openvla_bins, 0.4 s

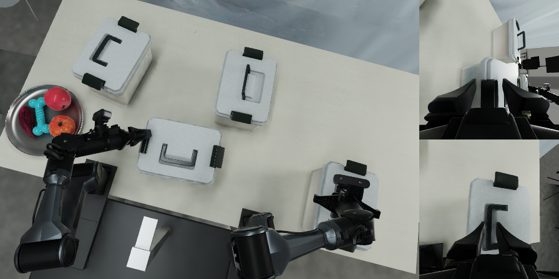R 385 174 818, 26 -6 96, 95 22 -24, 22. L -206 -16 848, 74 -17 65, 65 -8 -76, 53. Camera 981, 7 -23 -97

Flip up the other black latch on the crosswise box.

128 128 128 128 128 128 55 129 129 128 128 128 128 126
